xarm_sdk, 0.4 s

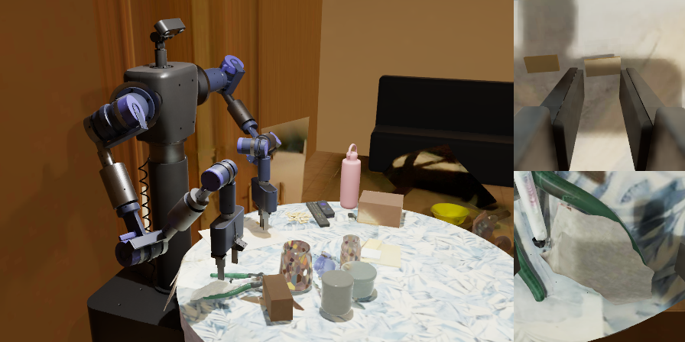R 410 -480 98, -1 1 -100, -2 -100 -1, 90. L 371 -43 29, 1 0 -100, 69 -73 0, 20. Camera 934 -1678 878, -32 88 -34, 94 34 0
right.set_servo_cartesian([409.8, -479.9, 97.6, -179.6, 0.8, -1.3])
right.set_gripper_position(847)
left.set_servo_cartesian([371.2, -43.5, 28.7, 179.8, -0.3, 43.5])
left.set_gripper_position(191)

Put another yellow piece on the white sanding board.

right.set_servo_cartesian([409.8, -479.9, 97.5, -179.6, 0.8, -1.3])
left.set_servo_cartesian([371.5, -41.8, 21.3, 180.0, -0.4, 43.4])
left.set_gripper_position(312)
